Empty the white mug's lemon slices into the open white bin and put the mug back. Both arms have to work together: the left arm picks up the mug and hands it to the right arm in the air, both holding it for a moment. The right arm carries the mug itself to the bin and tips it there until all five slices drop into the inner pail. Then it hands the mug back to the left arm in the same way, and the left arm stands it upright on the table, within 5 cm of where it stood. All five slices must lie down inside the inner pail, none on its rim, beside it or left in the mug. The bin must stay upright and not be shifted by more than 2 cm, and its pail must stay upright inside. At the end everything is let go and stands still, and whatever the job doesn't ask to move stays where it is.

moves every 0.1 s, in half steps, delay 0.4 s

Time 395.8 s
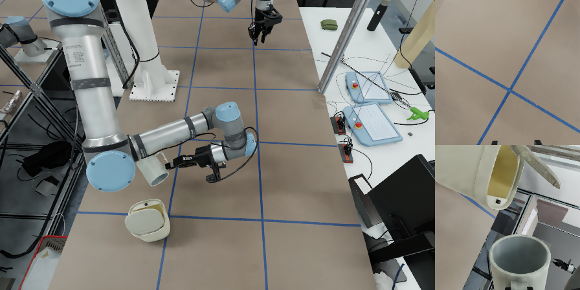C556 R457692360407533485474410465019 L552682531500600500412500453042

R663528714383460371490
R668534721386442361490
R666536726404422359490
R665534734420404362490
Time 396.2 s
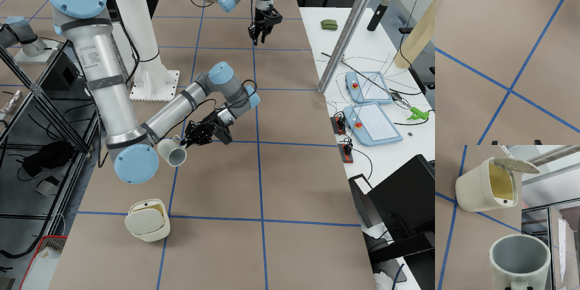C556 R470689381423552464443418503019 L552682531500600500412500453042

R653528742446390378490
R639522743471384402490
R617514734490384435490
R599506721500388462490
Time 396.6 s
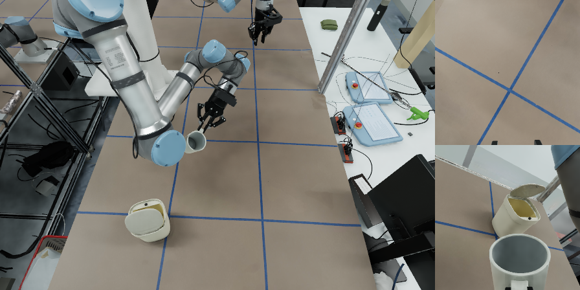C556 R486692400456555429414453518019 L552682531500600500412500453042

R589502709502390480490
R582500701504390491490
R578498694502392496490
R576498691501392497490
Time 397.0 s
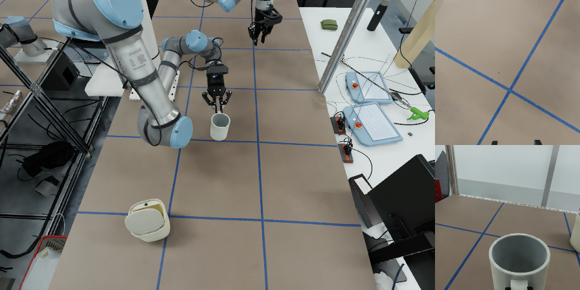C556 R504695428517546413403494477019 L552682531500600500412500453042

R571496687501392497490
R568496686500392496490
R564494687500392496490
R562492688500392496490
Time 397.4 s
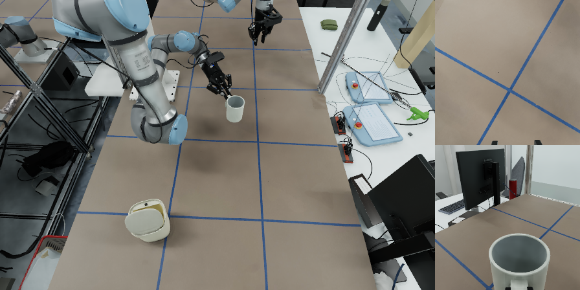C556 R515696452557545431423499436019 L552682531500600500412500453042

R563494685498394494490
R565494689498392494490
R572494689500390493490
R579494689500388493490
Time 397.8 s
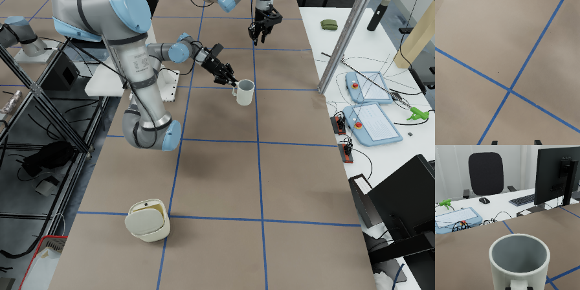C556 R523696475581546464459500409019 L552682531500600500412500453042

R580492675499394491490
R575490661499402491490
R563488626501422490490
R546488587499444491490
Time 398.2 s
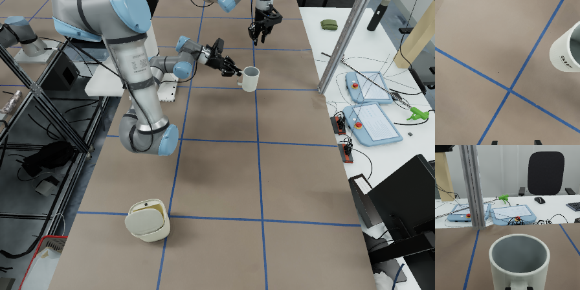C556 R530697495589546496495501400019 L552682531500600500412500453042

R528490551500466493490
R517494527500482496490
R509496514501492497490
R506498506
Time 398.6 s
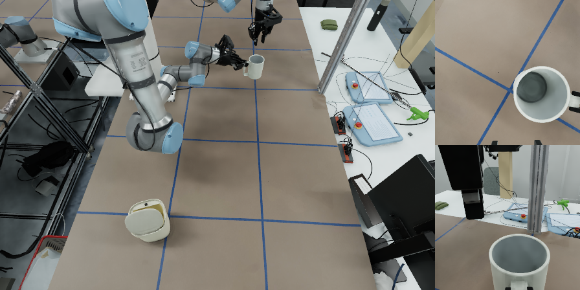C556 R538697513585544530533500406019 L552682531500600500412500453042

R504498502
hold
hold
hold
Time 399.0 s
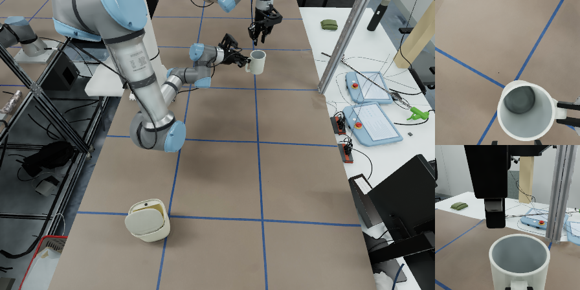C556 R540696518582542539543500410019 L552682531500600500412500453042

hold
hold
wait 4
L506502498500502500500
L511502495
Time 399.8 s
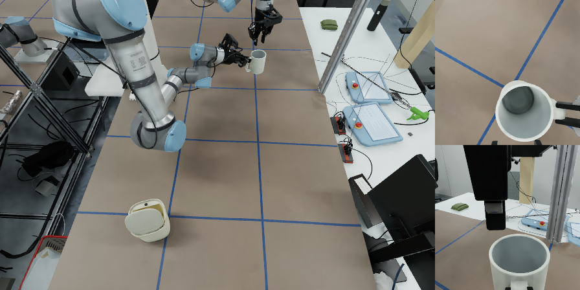C556 R541696518582542539543500410019 L552682531500600500412500453042

L532520487500504500500
L550536478500506500500
L553564479498506501500
L549586481498506501500
L534590486
L520588490
L507570493
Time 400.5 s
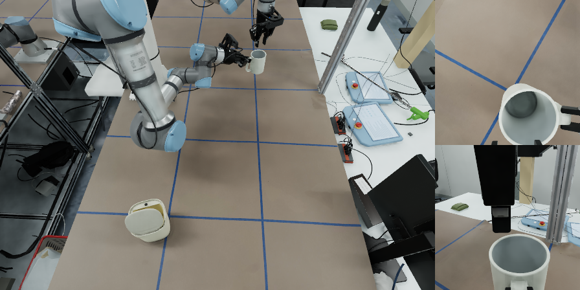C556 R541696518582542539543500410019 L555684530500600501411500455042

L503552498
L500534500503500501460
L498520501502500499460
L498512501502500499460
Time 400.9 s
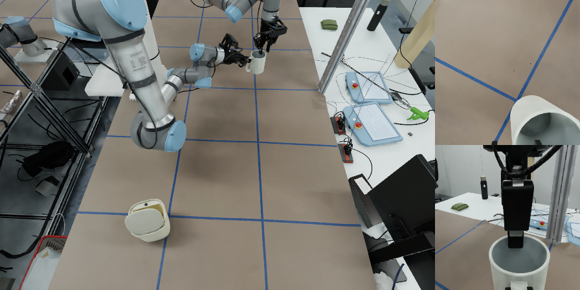C556 R541696518582542539543500410019 L560694528500600500410500456042

L497506499
L497504499500500500471
L497502499500500500486
L498500501500500500494
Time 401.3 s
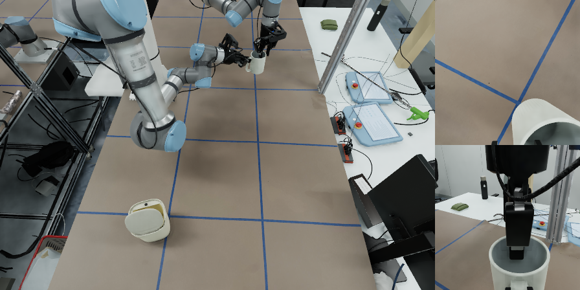C556 R541696518582542539543500410019 L560699528500600500410500457035

L498500501500500500494
L498500501500500500494
hold
R500500500500500500540
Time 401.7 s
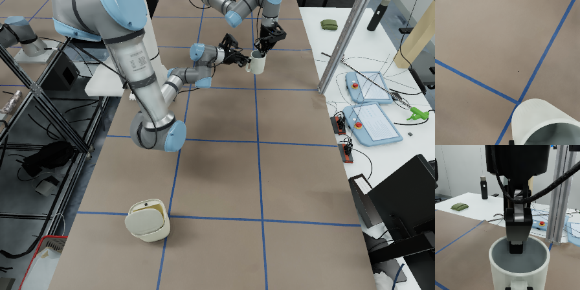C556 R541696518582542539543500410019 L560699528500600500410500457006

R500500500500500500540
R495496496500500500540
R489494493500500500540
R462480481500500500540 L501502502
R438468469498500501540 L499502503
R411454457500500500530 L501502523500498500494
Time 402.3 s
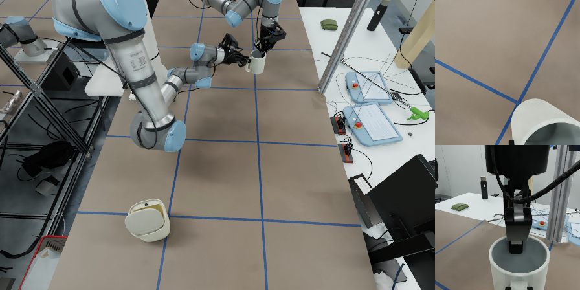C556 R541696518582542539543500410024 L560699528500600500410500457006

R391444448500500500529 L499500543500494500494
R394444449500500500519 L496500588500476500494
R404448452500500500506 L496498628500460500494
R431462466 L490496672500430500494
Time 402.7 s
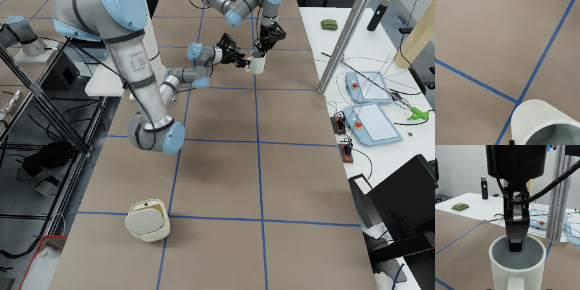C556 R537694517582542539543500410064 L560699529500600500410500457006

R455476477 L483496702500406500494
R475486487 L476496721500384500494
R489492493 L469496732499370498494
R495496496 L464496731499362498494
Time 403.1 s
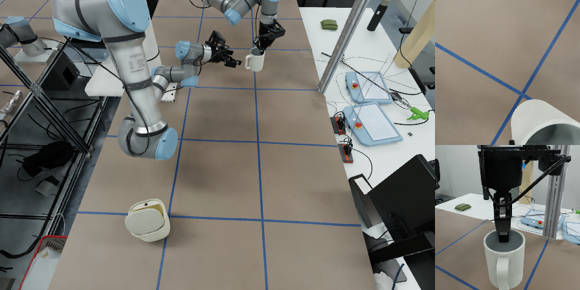C556 R525688511582542539543500410088 L559700537500600500414500450006

L458496730499356498494
L457498724498354497494
L455500718498352497494
L455516710496352498494
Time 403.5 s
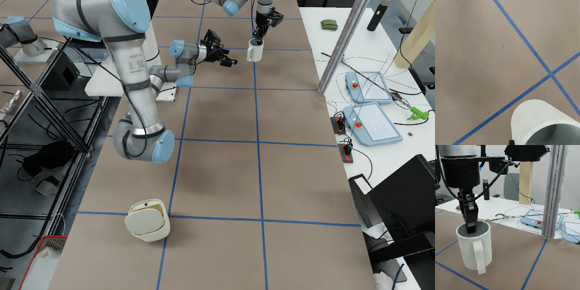C556 R521685509582542539543500410088 L556700562500600500444500417006

L456530703496350498494
L457558695496350498494
L460582688496350498494
L467608680496354498494
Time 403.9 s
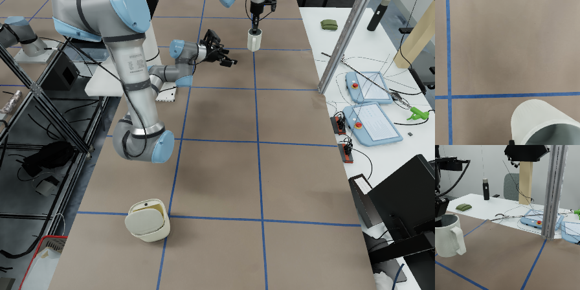C556 R521685509582542539543500410088 L551700589501600500501500400006

L470628673496358498494
L477632654497372499494
L483636638497384499494
L486620606498410501494
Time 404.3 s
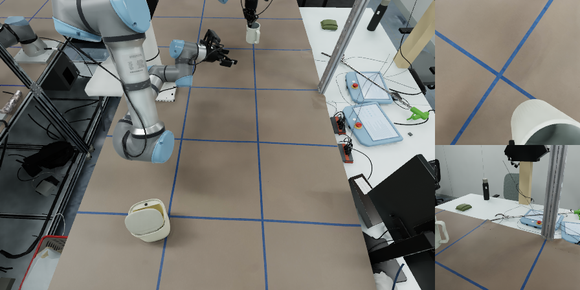C556 R521685508582542539543500410088 L546707613502600500559499419006

L491604579498432501494
L494578551498458501494
L498560530500474500494
L501544516500488500494
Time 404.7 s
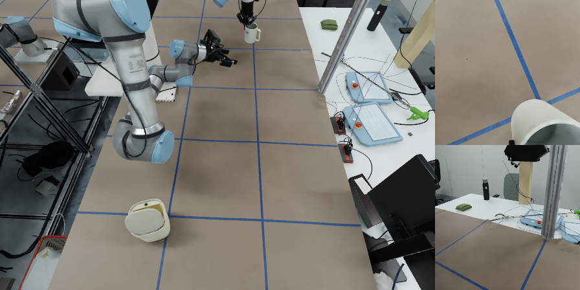C556 R521685508582542539543500410088 L543722632502600500593498462006

L501532509500494500494
L500524504
L501516502
L501512502
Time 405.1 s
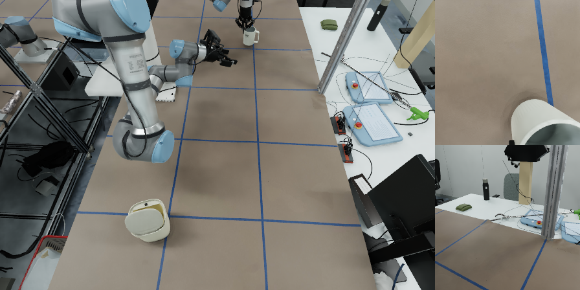C556 R521685509582542539543500410088 L542732640502600500599498484006

L502506499
L502504499
hold
hold
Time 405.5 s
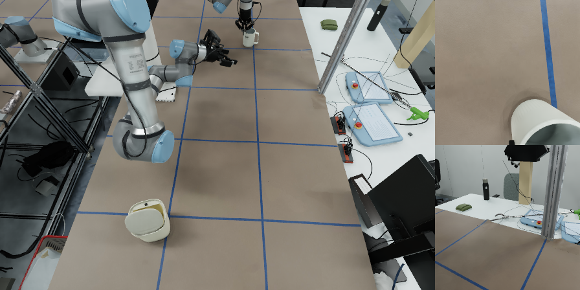C556 R521685509582542539543500410088 L542735640502600500599498485006

hold
L502502499500500500536
L502502499499500498536
L502494499500500500536
L500488500500500500536
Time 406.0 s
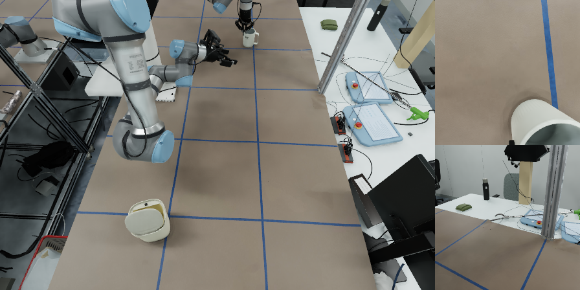C556 R521685509582542539543500410088 L542736641502600500599498485006

L500456500500500500524
L500424500500500500510
L501386497
L498360494
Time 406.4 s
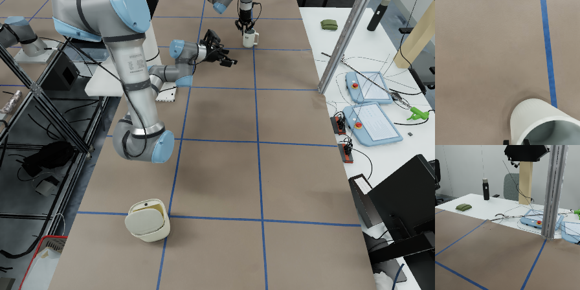C556 R521685509582542539543500410088 L542736640502600500599498485025

L496366479500500500540
L495378465500500500540
L495412463500500500540
L495442465500500500540
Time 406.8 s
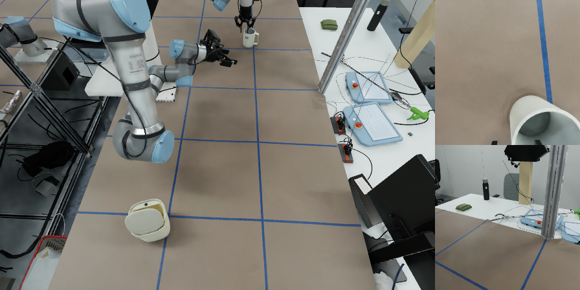C556 R521685509582542539543500410088 L542729640502600500599498485042

L497466476499500498532
L498480485499500498518
L500488493499500498505
L501492497500500500505
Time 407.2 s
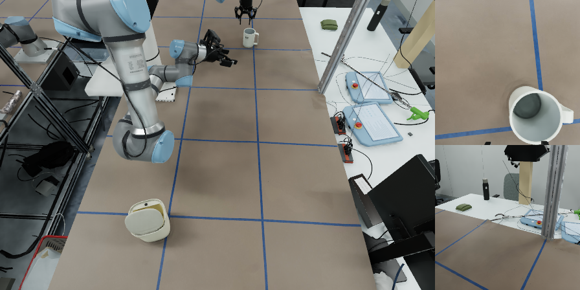C556 R521685509582542539543500410088 L542714637502600500599498485062

L502496499
L500496500
hold
hold
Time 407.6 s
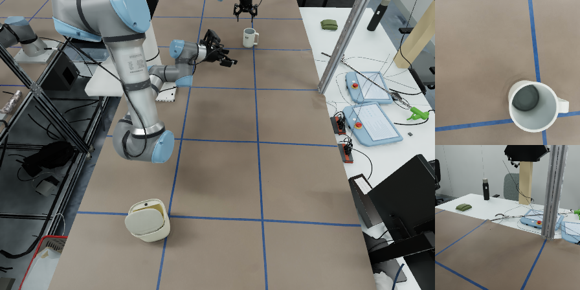C556 R521685509582542539543500410088 L541712634502600500599497485087

hold
hold
hold
hold
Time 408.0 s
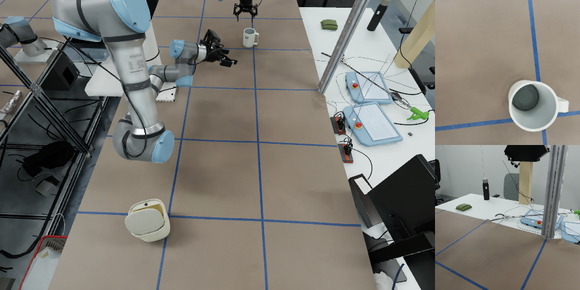C556 R521685509582542539543500410088 L541711634502600500599498485088

hold
hold
hold
hold
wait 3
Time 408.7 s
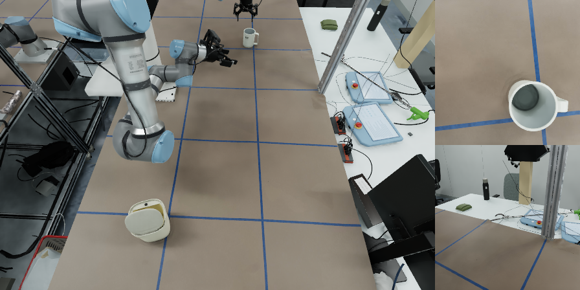C556 R521685509582542539543500410088 L541711634502600500599498485088

done
